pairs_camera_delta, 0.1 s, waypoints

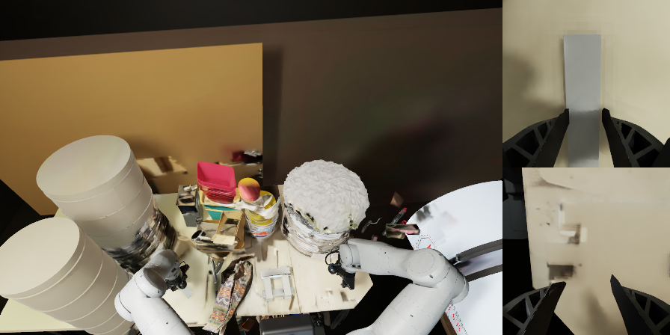R 402 506 1133, 3 70 71, -8 -70 70, 50. L -338 569 1210, 5 70 72, -66 56 -50, 35. Camera 1275, -3 -70 -71

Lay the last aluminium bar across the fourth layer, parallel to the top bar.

R: position x=+0 y=-1 z=+0 rotation rx=+0.0 ry=+0.3 rz=+0.1 grip=-1 | L: position x=+1 y=-1 z=+1 rotation rx=-0.3 ry=-0.1 rz=+0.2 grip=-31
